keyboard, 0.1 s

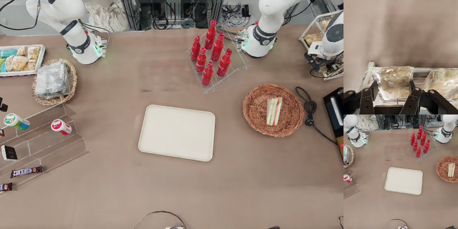R 830 886 635, 52 85 13, -25 0 97, 55. Camera 950, -3 93 37, 100 4 0

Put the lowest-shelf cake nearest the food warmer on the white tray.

> x1
